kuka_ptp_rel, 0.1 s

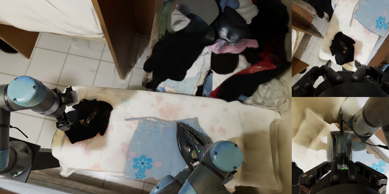R joints 67 -135 149 -107 -93 -69, 222 -359 120, 1 -6 -100, -72 69 -5, 34. L joints 23 -116 135 -109 -90 -190, 235 190 164, 0 1 -100, -83 -56 -1, 88. Camera 161 -147 984, 26 7 -96, 27 -96 0

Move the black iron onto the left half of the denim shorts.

R: PTP_REL {A1 3.37, A2 1.33, A3 -0.34, A4 -0.97, A5 -0.03, A6 0.89}
R: GRIP(0.0)
L: GRIP(87.4)
